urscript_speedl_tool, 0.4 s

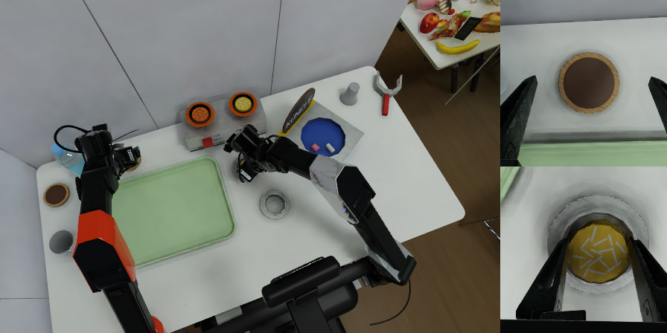R -9 875 342, -34 91 24, 60 1 80, 47. L -382 825 360, -19 76 62, 96 0 29, 92. Camera 903, 0 93 36, 100 0 0

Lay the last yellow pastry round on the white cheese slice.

speedl(in_tool([0.001, 0.000, 0.000, 0.01, -0.01, 0.00]), a=5) # right
rq_move(148) # right
speedl(in_tool([0.000, 0.000, 0.000, 0.00, 0.00, 0.00]), a=5) # left
rq_move(2) # left
